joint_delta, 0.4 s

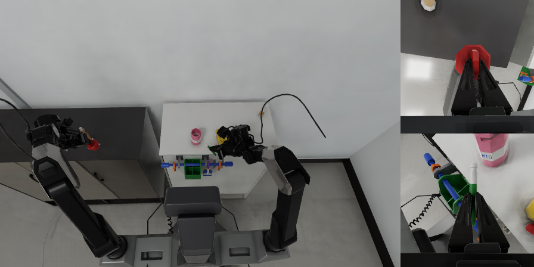R joints 22 112 -57 -13 34 -6, 368 -83 77, 33 76 -56, 74 -58 -35, 8. L joints 28 117 -103 55 -26 7, 393 457 124, 44 -23 -87, 22 -91 35, 6. Camera -81 -7 958, 52 -3 -86, -4 -100 1

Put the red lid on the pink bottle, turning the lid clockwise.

R563546511390564547492 L446459554511434518494
